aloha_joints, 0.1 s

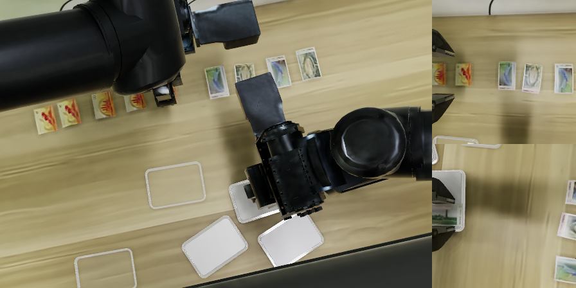R joints -37 -37 87 -103 -122 22 -71, 236 -74 18, 0 1 -100, 11 -99 -1, 29. L joints -73 15 -108 -85 42 64 -29, 413 52 70, 0 0 -100, -100 -1 0, 48. Camera 158 25 897, 18 -4 -98, -20 -98 0
[-1.272, 0.258, -1.883, -1.478, 0.734, 1.118, -0.500, 0.45, -0.643, -0.641, 1.520, -1.796, -2.124, 0.388, -1.232, 0.27]

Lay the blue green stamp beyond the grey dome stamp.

[-1.272, 0.258, -1.883, -1.478, 0.734, 1.118, -0.500, 0.46, -0.645, -0.645, 1.518, -1.808, -2.131, 0.385, -1.255, 0.22]
